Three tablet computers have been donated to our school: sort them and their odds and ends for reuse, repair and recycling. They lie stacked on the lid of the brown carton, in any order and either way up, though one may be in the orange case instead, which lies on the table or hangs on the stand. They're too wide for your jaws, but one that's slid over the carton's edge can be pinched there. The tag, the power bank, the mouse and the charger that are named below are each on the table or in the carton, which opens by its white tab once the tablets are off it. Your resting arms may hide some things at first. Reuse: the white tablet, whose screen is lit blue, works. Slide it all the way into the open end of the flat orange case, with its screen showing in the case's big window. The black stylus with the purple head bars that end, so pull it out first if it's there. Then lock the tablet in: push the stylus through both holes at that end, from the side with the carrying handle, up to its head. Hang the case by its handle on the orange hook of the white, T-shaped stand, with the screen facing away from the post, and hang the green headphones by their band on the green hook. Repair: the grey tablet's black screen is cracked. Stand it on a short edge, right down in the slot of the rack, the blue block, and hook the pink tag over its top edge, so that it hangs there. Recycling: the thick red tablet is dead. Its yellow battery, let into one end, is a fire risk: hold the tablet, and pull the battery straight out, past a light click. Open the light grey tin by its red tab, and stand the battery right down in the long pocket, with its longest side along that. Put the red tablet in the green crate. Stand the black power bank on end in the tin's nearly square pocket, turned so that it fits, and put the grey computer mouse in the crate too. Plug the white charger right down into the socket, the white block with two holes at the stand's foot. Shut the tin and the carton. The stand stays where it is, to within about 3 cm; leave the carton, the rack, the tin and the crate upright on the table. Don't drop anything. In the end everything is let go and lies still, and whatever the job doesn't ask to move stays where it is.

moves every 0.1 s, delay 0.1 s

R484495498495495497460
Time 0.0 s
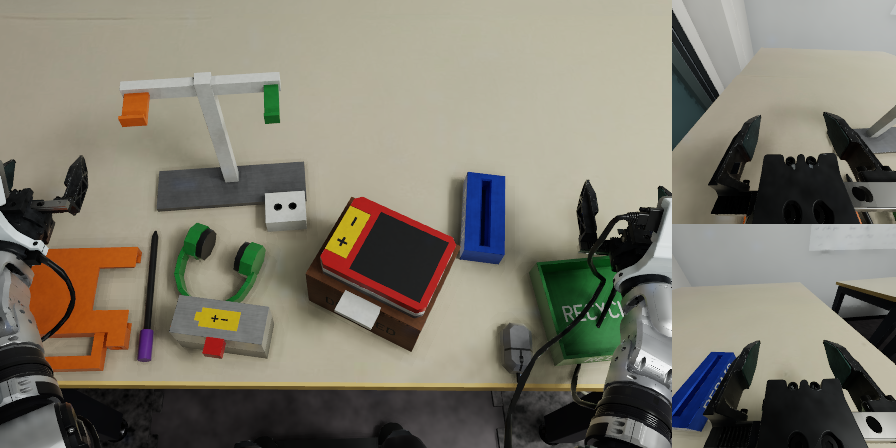C563 R586644340509507599600502491082e559632254 L415641346501513599599490500082e438626263

R467490496490490495460
R443480494483483491471
R429474493478479489490
R422473490475477488500
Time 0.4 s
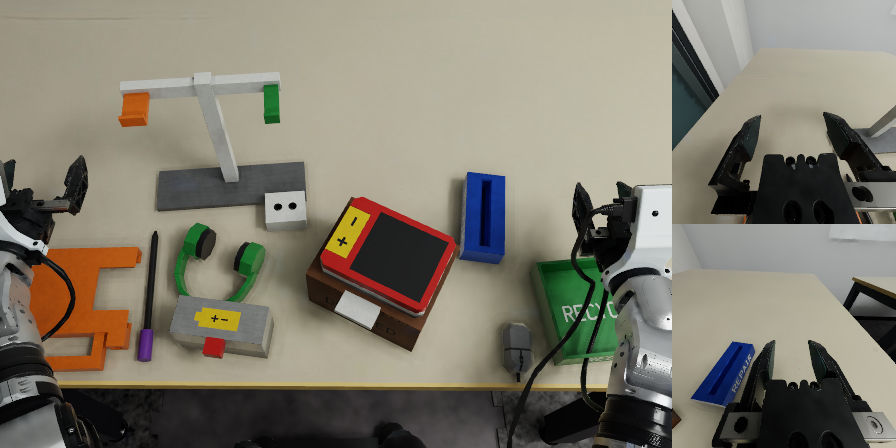C563 R571638338494522597599492508041e561631253 L415641346501513599599490500082e438626263

R420479488473477488500
R421486486472476487500
R423494483470476486500
R424507481468475485500
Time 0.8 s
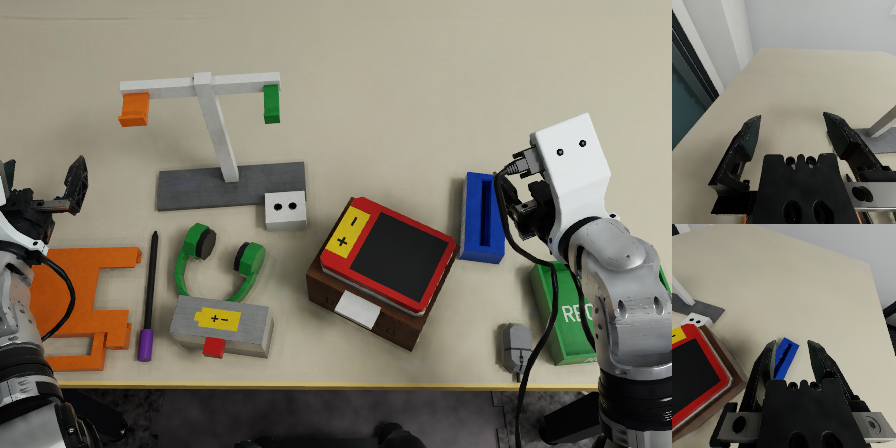C563 R541628335472551581589483542040e561621262 L415641346501513599599490500082e438626263

R426516481467474484500
R429524482466474483500
R429526483466474483500
R441525486471478485500
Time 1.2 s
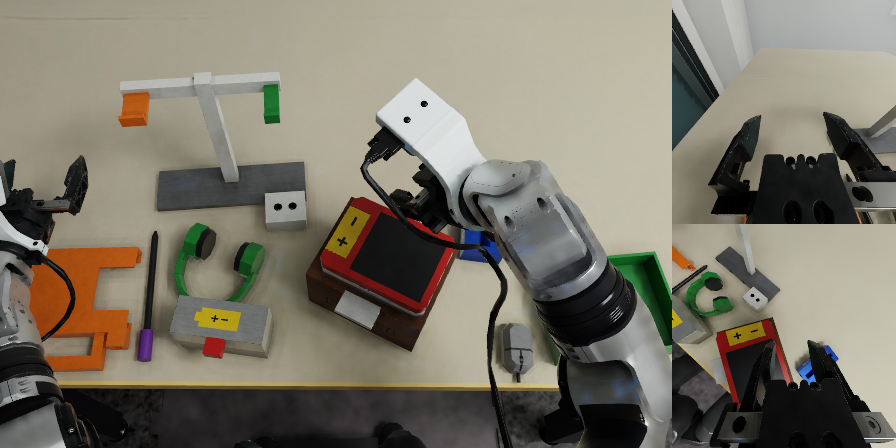C563 R512630329461580545564488576040e550605276 L415641346501513599599490500082e438626263

R455521490476483487500
R474514495484490491500
R486508500491495493500
R499503504496500497500
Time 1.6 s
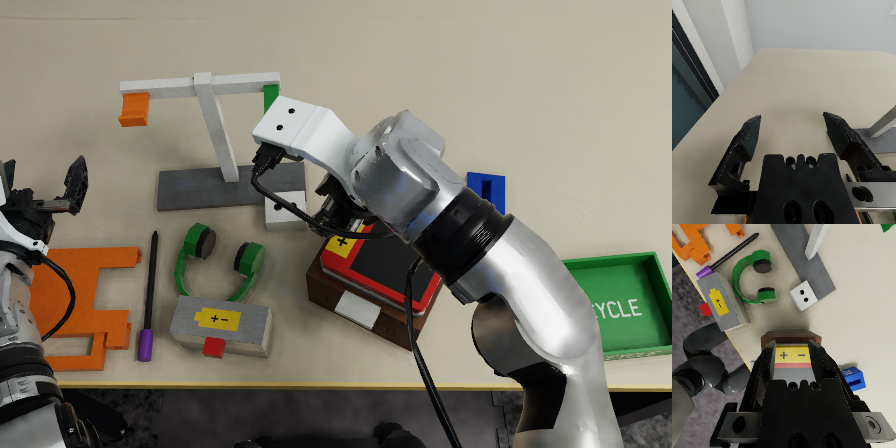C563 R497636324465592518547500588040e534595281 L415641346501513599599490500082e438626263

R501499504
R503496505
R501496504
R501496504
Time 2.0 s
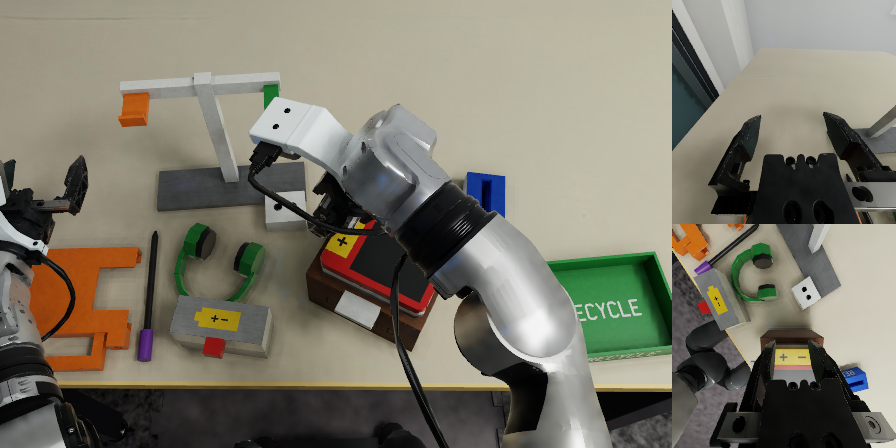C563 R497637324466593516546502589040e531594281 L415641346501513599599490500082e438626263

R501495503
R501496503
R500497501
hold
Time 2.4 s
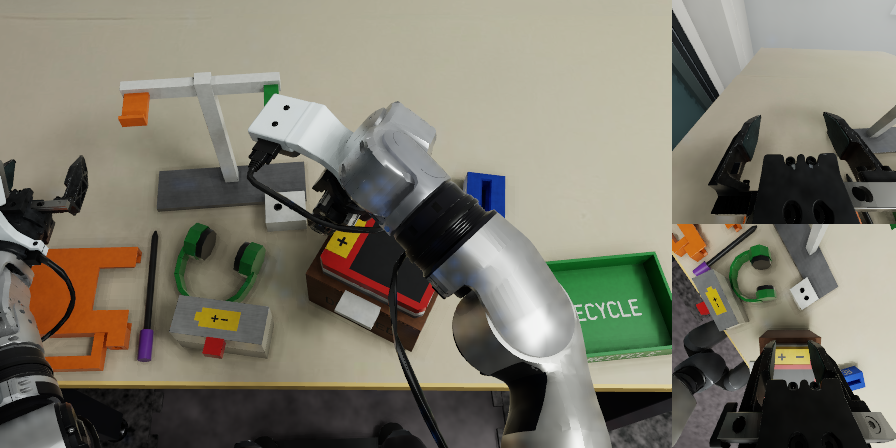C563 R498636325466593517547501588040e531594281 L415641346501513599599490500082e438626263

hold
hold
hold
R500509500 L509501486501504501460
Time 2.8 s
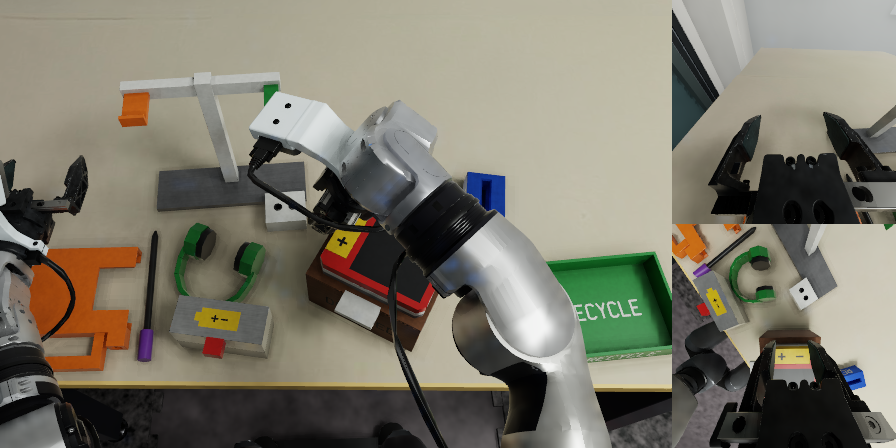C563 R498635325466592517548501588040e531594281 L415641346501513599599490500082e438628260

R501517499501499500500 L519502472502507502460
R501519499 L534497454504512502460
R500514499 L542488446507515502460
R499507500 L546487440508518502471
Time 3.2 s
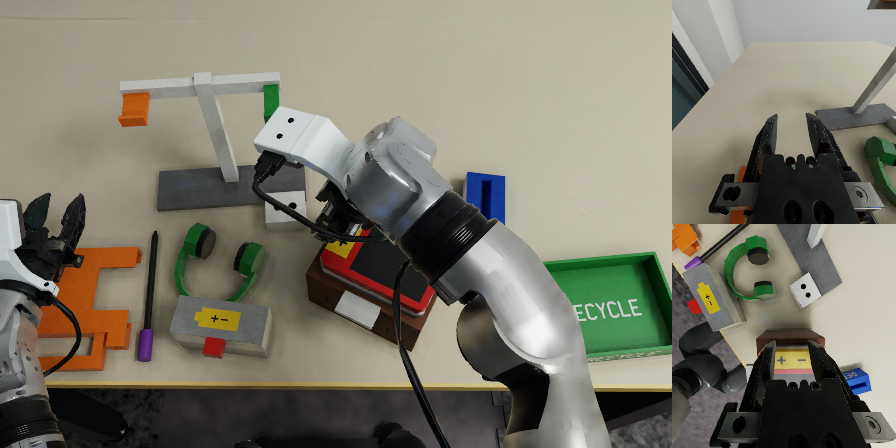C563 R498641325466593518547500588040e533597281 L424647331512515598599493489021e439637246

R499504500 L547487439508518502487
R505502497 L545490437508518502500
R511502493 L544492436508517503500
R514502490 L543492435508517503500
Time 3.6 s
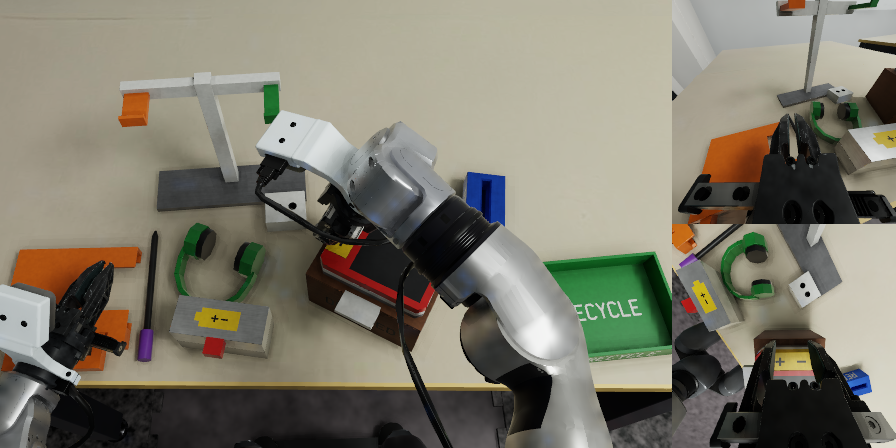C563 R500641325467592519547499588040e535598281 L441647309533510594594497467007e442642224

R513502488 L544493435508517503500
R513503487 L545506443507514502500
R514504487 L545519450507511500500
R514504487 L535533472504504499500
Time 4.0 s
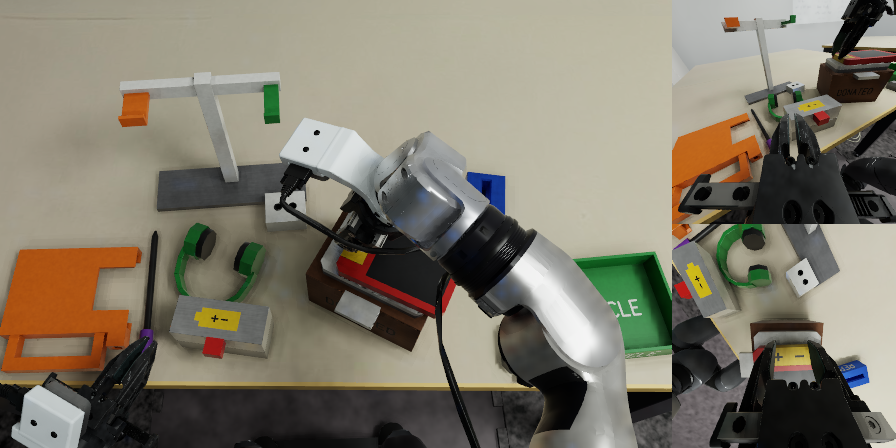C563 R506641322467592520547498588040e542599280 L457648290548503587587502451007e449641210

R515504487 L524542490502498497500
R509504490 L514537499500496498500
R504504493 L509530498498497498500
R497493497 L505518496497499499500
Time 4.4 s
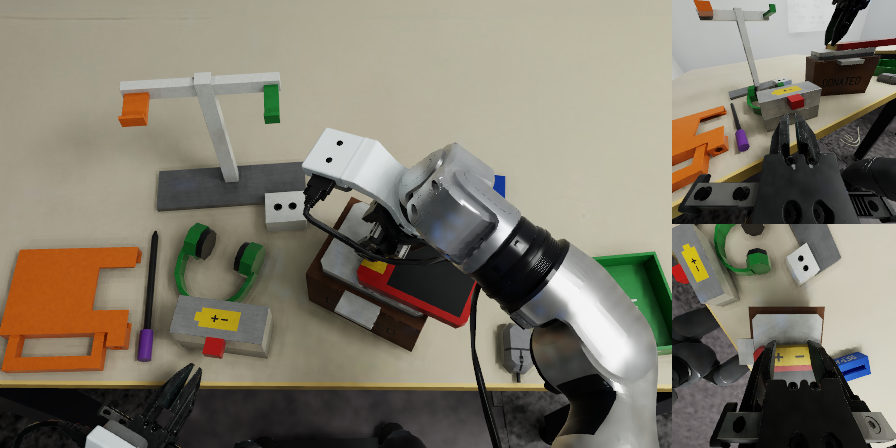C563 R510641320467592520546498589040e547599279 L463658288547498588588502453007e457643209

R494482499 L502511496497499499500
R499480497506497501500 L501507495
R505487493514494501500 L501506496
R513486489527489501500 L500506496
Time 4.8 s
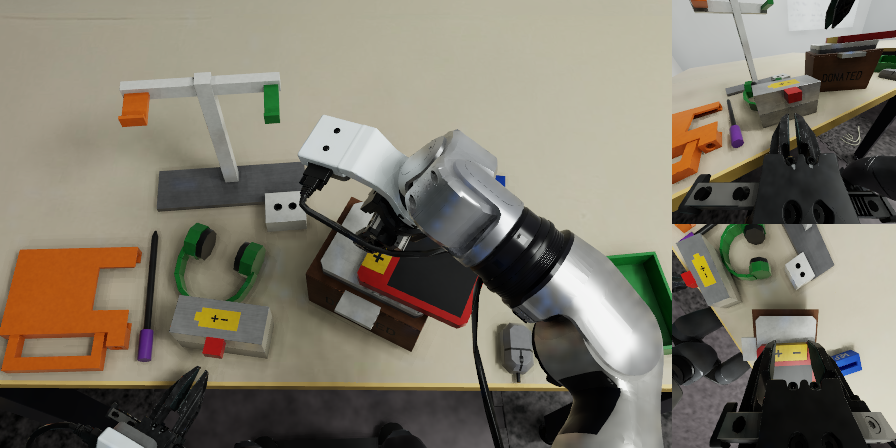C563 R512636319467590528544488589040e553599276 L464660289547499588588501453007e458644210

R514479488536487500500e547515472 L500505496
R527478488542490498500e553514459 L500504496
R534479488543493497500 L500502498
R548485490542500495500
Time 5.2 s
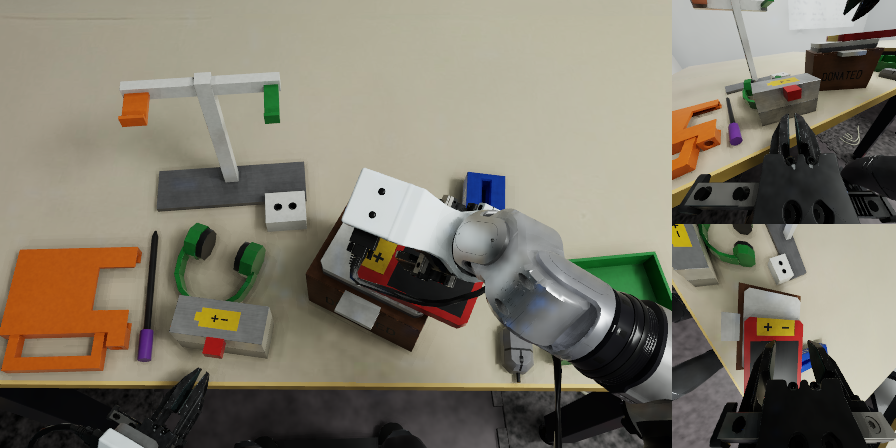C563 R524633316468575558537453580040e567603263 L464660288546499589589500454007e458643210

R555483494542504494500
R561480498544508493500
R561476500546508493500
R546479497547504490500
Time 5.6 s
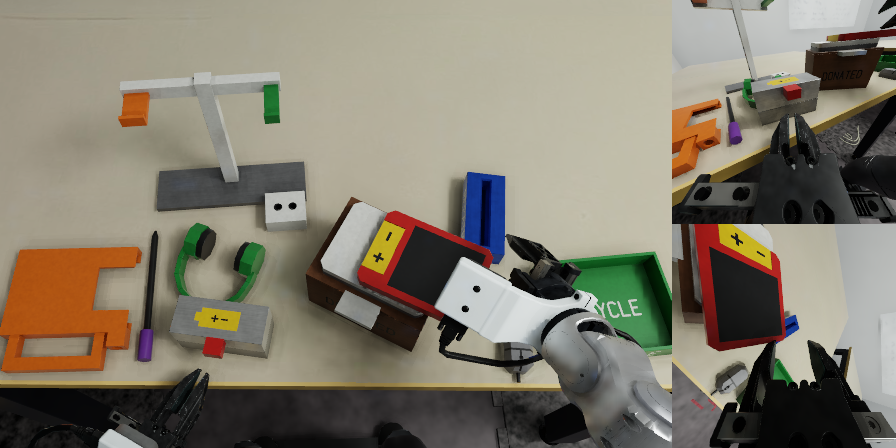C563 R548635312483547587537422550040e579605239 L464660288546499589589500454007e458643210

R536484493547502485500
R498503482537495479500
R469525470525491474500
R455533468514490475500
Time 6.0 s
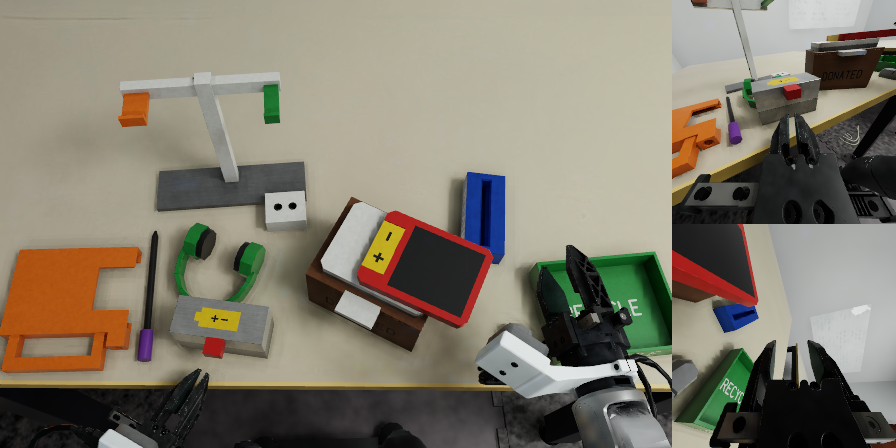C563 R553634308487504599519402507040e579610229 L464660288546499589589500454007e458643210

R457532470508491478500
R464521478503495487500
R469513484500498494500
R471508487
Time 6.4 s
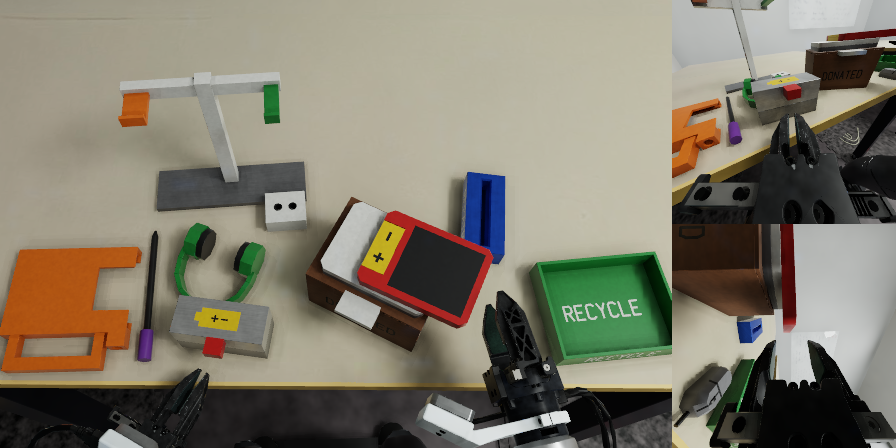C563 R538641301480498598500400498040e574622229 L464660288546499589589500454007e458643210

R471504488
R480504490
R491504491e495507492
R497505493e498502491
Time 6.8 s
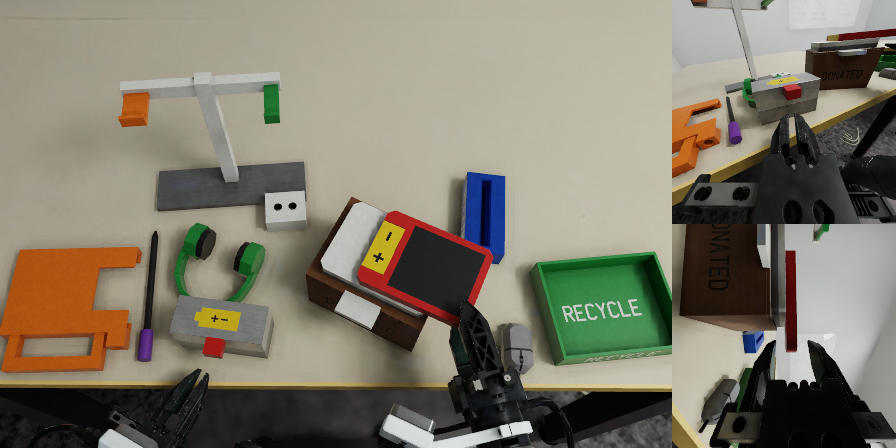C563 R533641300480499598499400499040e572626229 L464660288546499589589500454007e458643210

R498503495
R498502496
R499503496
R499503496
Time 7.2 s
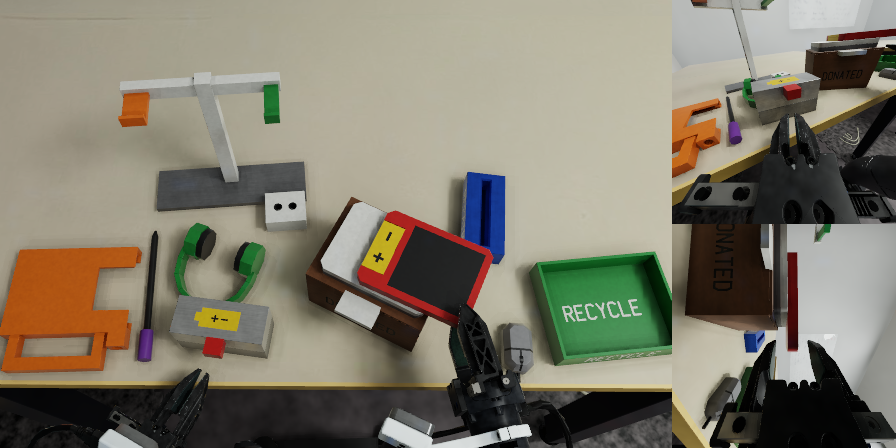C563 R533642299480500598499400499040e572626228 L464660288546499589589500454007e458643210

R498502497
R499501498
hold
hold
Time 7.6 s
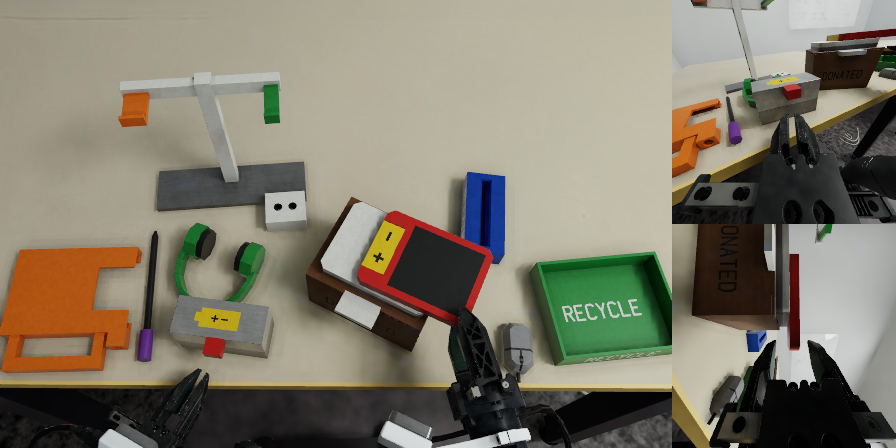C563 R532642299480500598500400500040e571626227 L464660288546499589589500454007e458643210

hold
hold
R499500503500499500483
R499499506500498500483
R499499507500498500490
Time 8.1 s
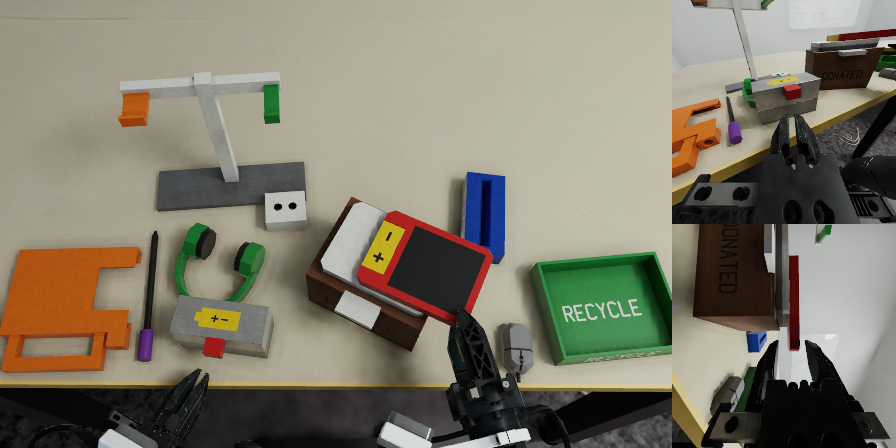C563 R531641299478499598500400499025e572626227 L464660288546499589589500454007e458643210

R502501508
R502501509499499500500
R502501508
R502501505499499500476
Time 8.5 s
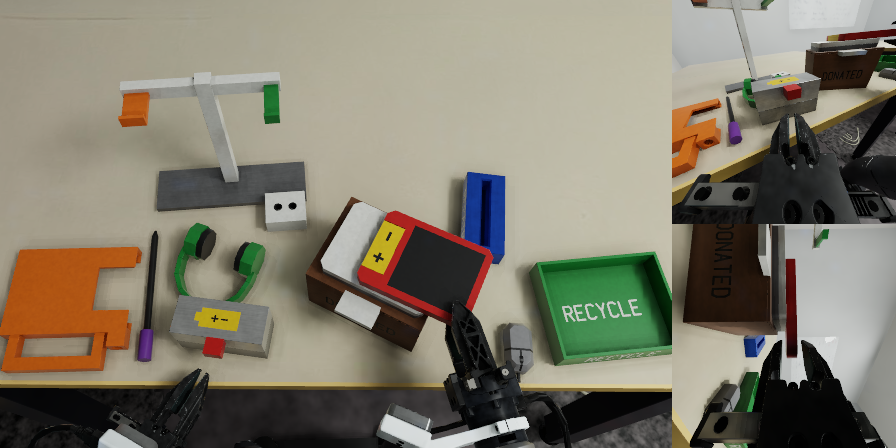C563 R531641301476499597501400500024e572626229 L464660288546499589589500454007e458643210

R502501503499500500476
R502501503499500500488
R502501503500501500489
R502501502500501500489
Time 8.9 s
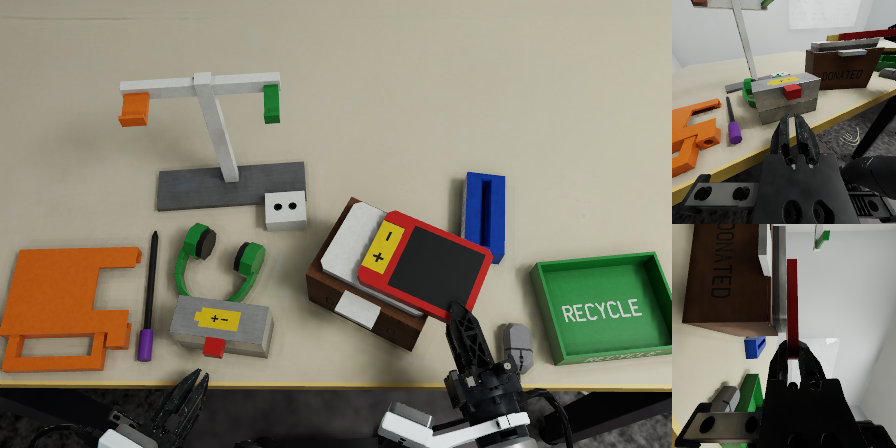C563 R531641302475500597501400500012e572626229 L464660288546499589589500454007e458643210

R503501502
R502500501
hold
hold
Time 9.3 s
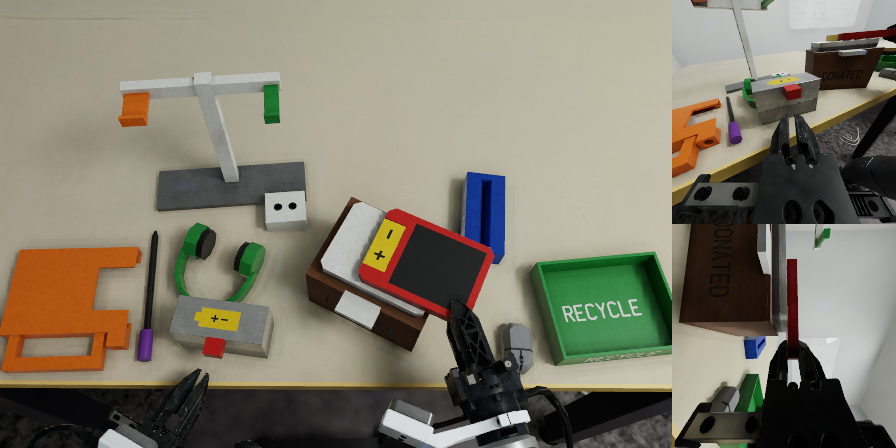C563 R531641302475500597501400500012e572626230 L464660288546499589589500454007e458644210

hold
R500492500 L504500505
R500483500 L508500511
R500475500 L511501515499501500500
R499469500 L512501516
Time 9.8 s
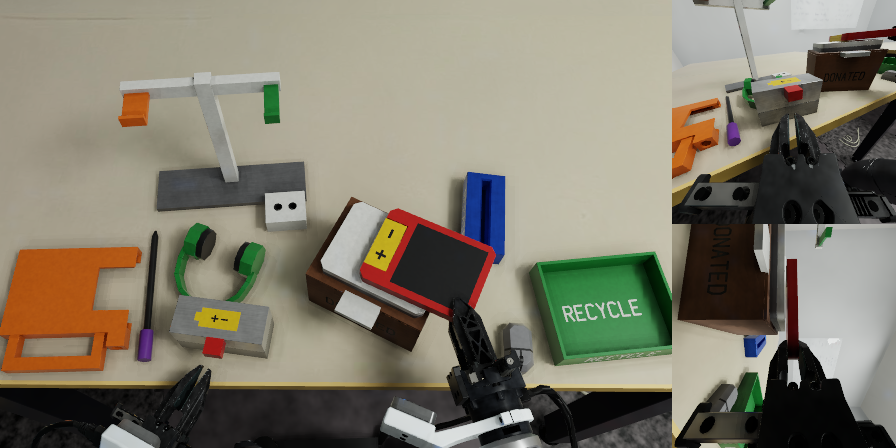C563 R532639302476503597500400503012e573624230 L466660291545499589589499454007e459644211

R499476500 L508495511498502502500
R499483501504499500490 L505489506497501502500
R498490501503499500490 L503483506496501504500
R498492501503499500490 L503480509494501505500
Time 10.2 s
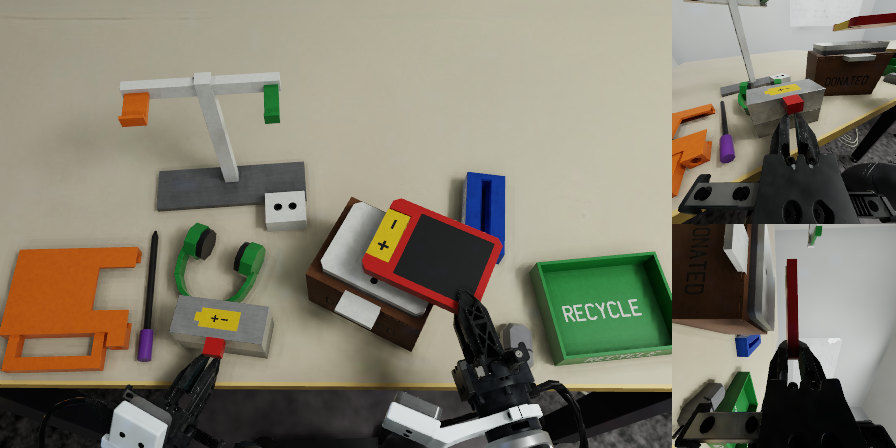C563 R532635302476503597500400504012e574623230 L467658294546503589589498454007e458644212

R498492500503500500490e498504496 L504479513493501506500
R498493500503500500490e497504495 L504480515493501505500
R498493500503499500490 L504483517493501505500
R499495500 L504486519493501505500
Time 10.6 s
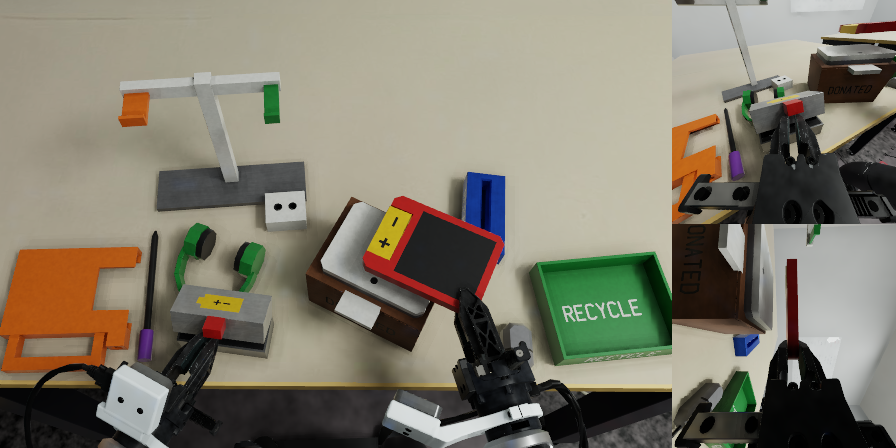C563 R532633302476502597500400502012e574623230 L468651299546513588589498454007e455645214

R499498500 L503490520492500506500
L503493521492500506500
L502498521492500506500
L502501522492499506500
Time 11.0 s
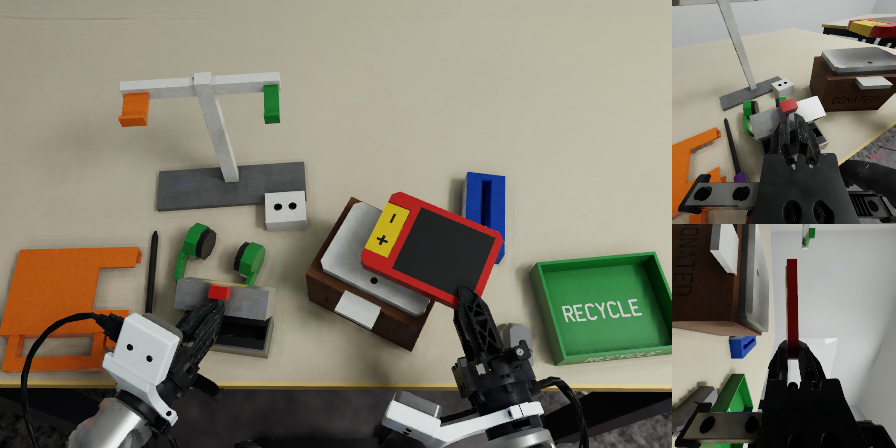C563 R532633302476501597500400501012e574623230 L470648307547524585588498453007e452646224

L501503518493499505500
L499505513494499504500
Re498503496 L497505507496499503500
Re498503496 L497502504499499503500
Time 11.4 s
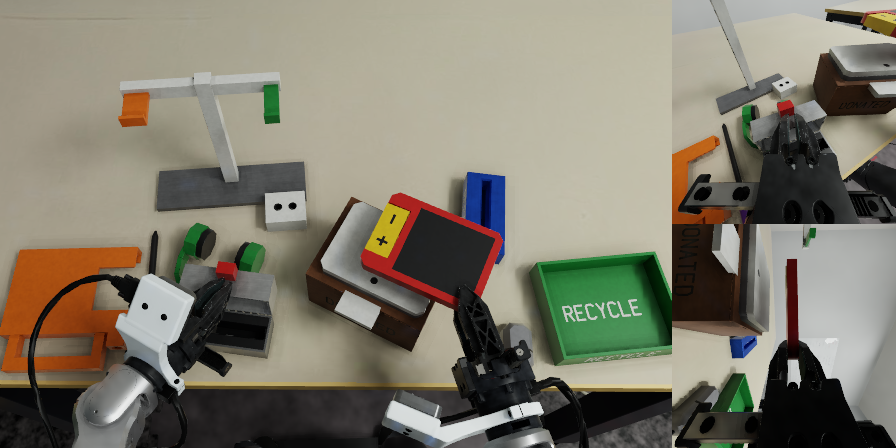C563 R532633302476501597501400502012e574623229 L471649311546530584588497453007e450647229

L494498494
L491495486
L488493480
L487491479
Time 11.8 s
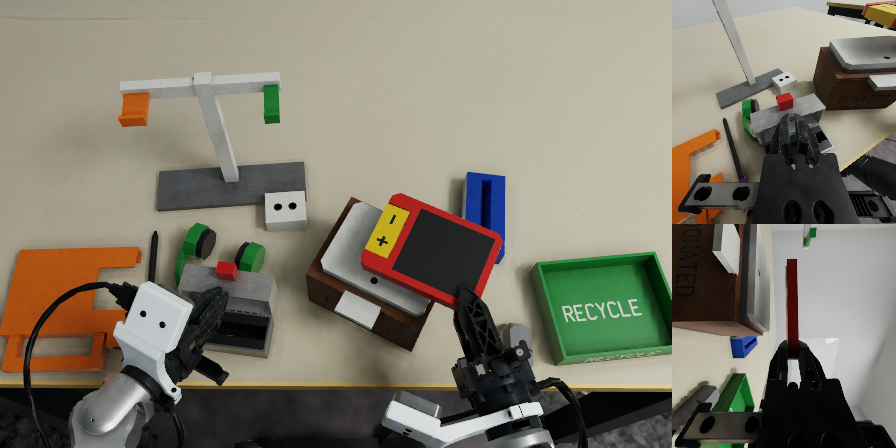C563 R532633302476501597501400501012e573624228 L469650306545532583589498454007e450646226

L491490487
L495491496
L497493502
L497496502
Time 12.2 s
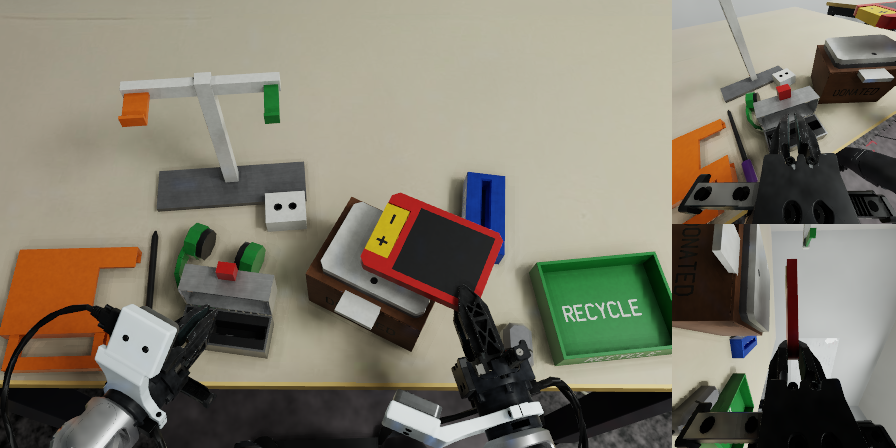C563 R532633302475501597500400501012e573624228 L467648302545531584588498453007e449645222

L497497502
L497497502
L498497502
L499498501
hold
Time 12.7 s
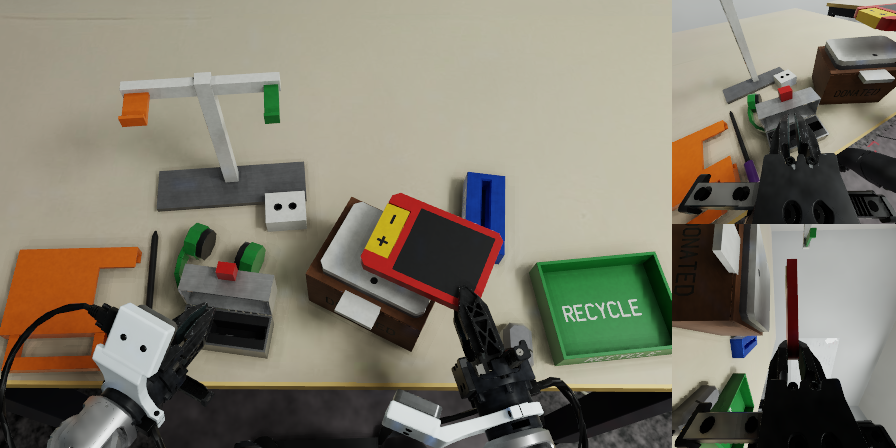C563 R532633302476501597500400501012e573624228 L467647303544531584589499454007e449645222

hold
hold
hold
L502492500504507504529
L506484501509515508529
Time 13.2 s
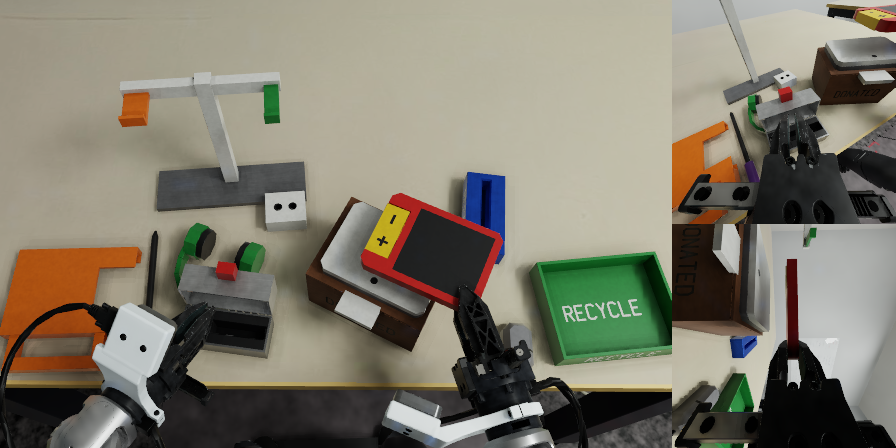C563 R532633302476501597500400501012e574623229 L467647303546530584588501452018e447645223

R494497502494494504490 L510473501515525513518
R487494504488487507490 L513469501518530515500
R476490506478478513490 L514465501520534517500
R468486507473473517490 L513465500521534517500
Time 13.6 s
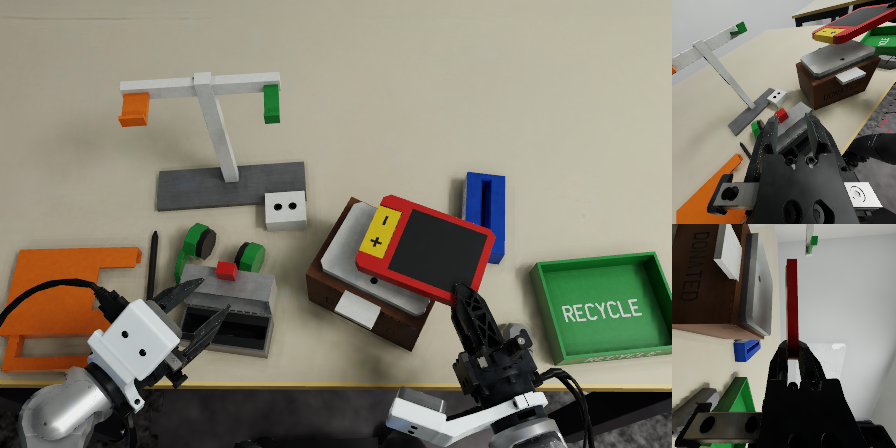C563 R529632304464511593504401513012e576619232 L471635304567525569563529428035e438640231

R465484507470469518490 L512466500521534517500
R466484507470468519490 L512467500520534517500
R471488510470467517490e494502536 L510472500516530515500
R473489511470466517490 L507478500513525512500
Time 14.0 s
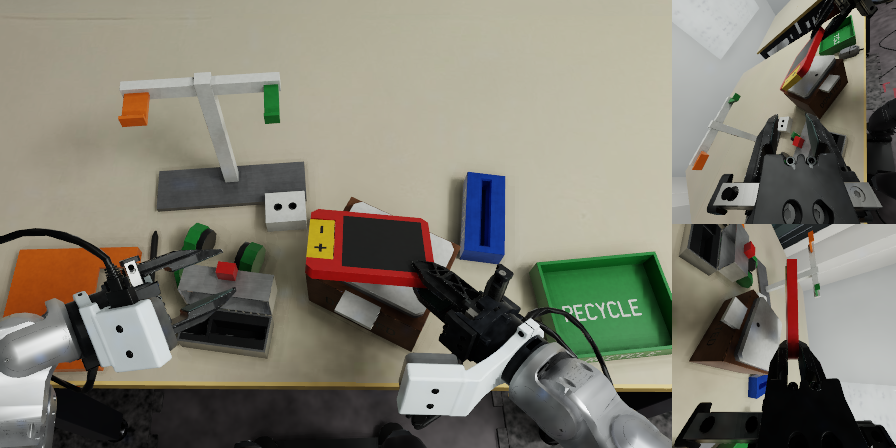C563 R516627307430529565509413549012e577613242 L476622304585528544521559422035e432634244

R479492509474470514490 L504487500508516507500
R485497506477475511490 L502491500505510504500
R492498504484484508490 L500495500502505502500e493488504
R495495504489489506490 L499496501e491489501
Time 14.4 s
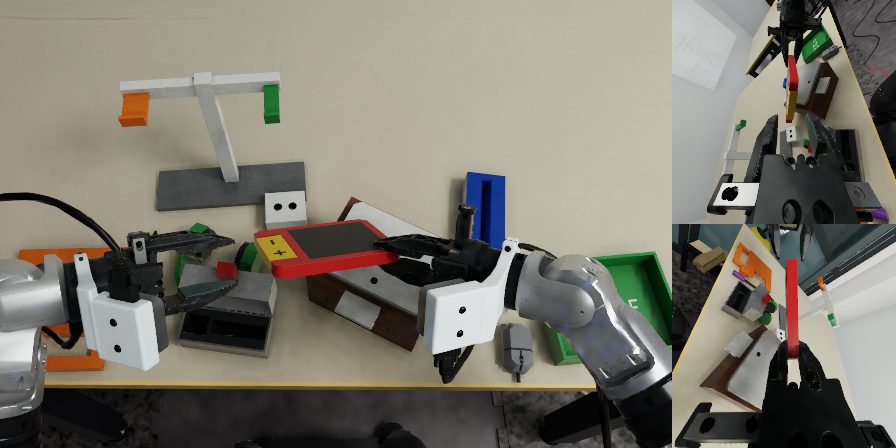C563 R509625310410532531499429571012e572616254 L478619303589533532502567426035e431629251

R499494502494495504490 L498497502
R499492502497498504490 L499496503499499497500
R500492501499499504490 L498495503
R500491502500500504490 L498495503
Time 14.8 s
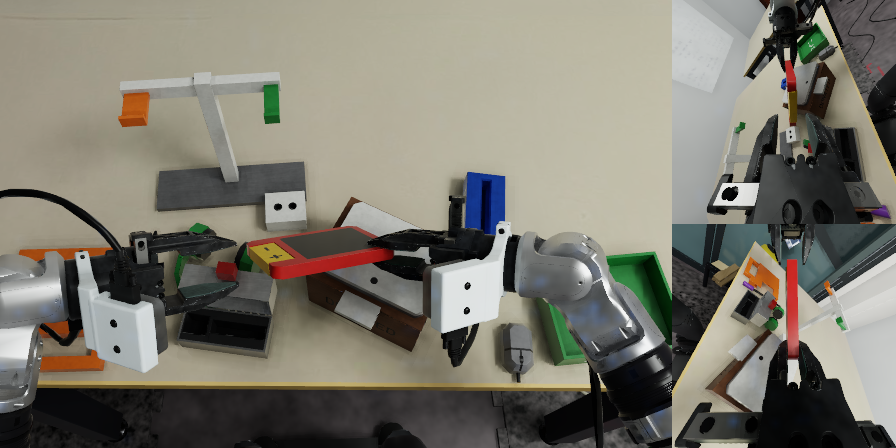C563 R509626310409533525496433574012e570617257 L478619303589533531502566425035e429627251

R499491502500500504490 L498496503
R499490501500500503490 L498497502
R500492502 L498498502
R501495501
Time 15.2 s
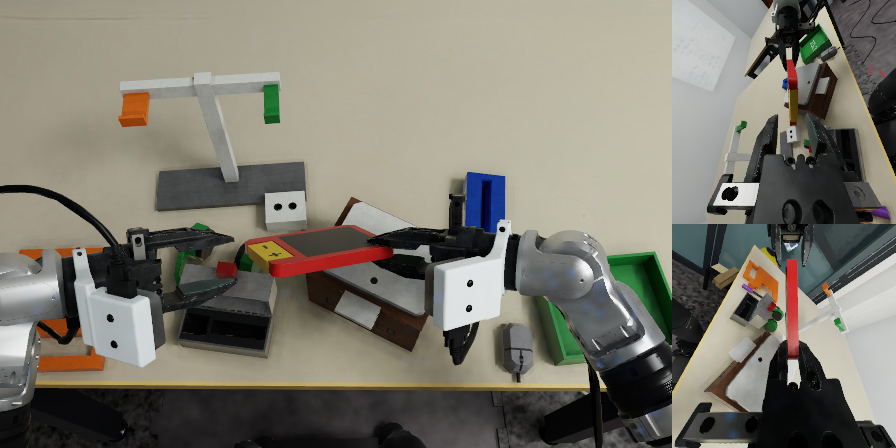C563 R508625310408531525497433575012e569617258 L478619304589532532503566425035e429627251

R500497501
hold
hold
hold
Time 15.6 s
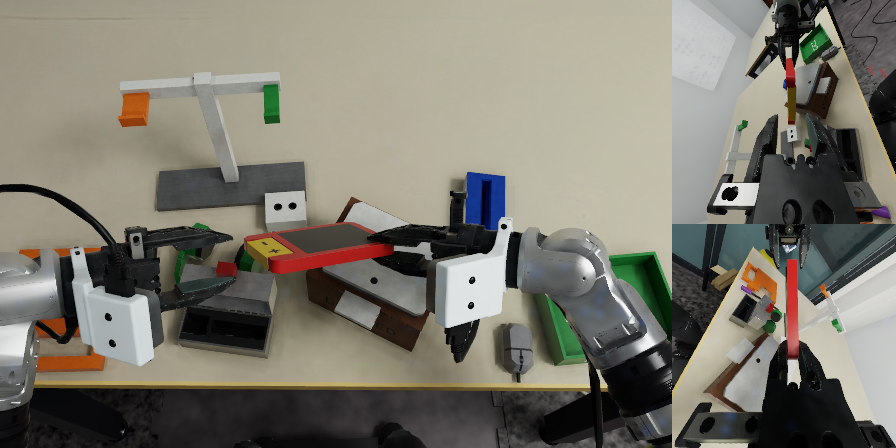C563 R508624310408531525498434575012e570616258 L478618304589532532503566425035e430627251

hold
L506505503500501499500
L511508506499502498500
L512510506
L511510505499501500488
L511508503499501501488
